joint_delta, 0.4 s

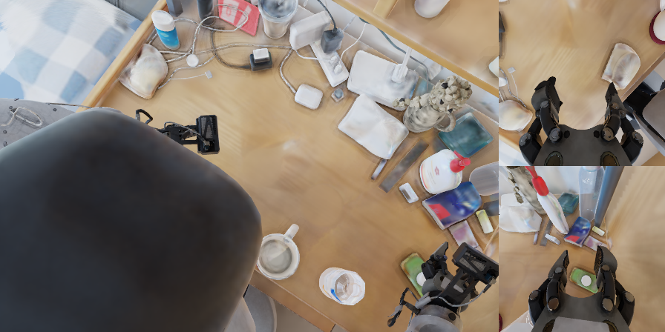R joints -122 -62 114 -123 -54 -2 30, 367 -403 132, 85 0 -52, -1 -100 0, 49. L joints 69 -29 -30 -132 49 13 -47, 262 116 85, 34 -42 -84, -78 -63 -1, 86. Camera 163 -72 1056, 14 9 -99, 54 -84 0

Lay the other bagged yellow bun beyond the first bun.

R500500500500500500500501 L521537456514445571530491
